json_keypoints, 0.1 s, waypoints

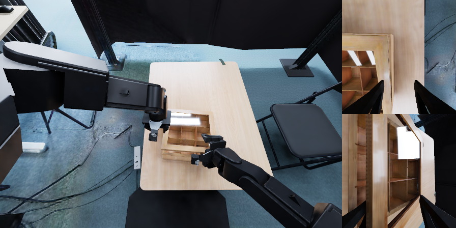R 426 -97 134, 68 38 -62, 69 -4 73, 69. L 474 88 157, -19 1 -98, 7 100 0, 45. Base. Camera 219 27 735, 50 1 -87, 1 -100 -1
{"right": {"points": [343.9, -142.6, 209.2, 395.5, -95.4, 102.0, 456.4, -99.2, 166.5]}, "left": {"points": [497.0, 86.0, 274.7, 476.3, 119.9, 156.8, 472.0, 55.2, 156.8]}, "base": [0.0, 0.0, 0.000]}

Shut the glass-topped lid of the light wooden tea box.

{"right": {"points": [348.5, -141.9, 222.4, 399.0, -94.4, 114.6, 461.3, -98.5, 179.7]}, "left": {"points": [484.0, 125.0, 283.9, 473.6, 158.1, 164.4, 468.9, 92.4, 164.8]}}
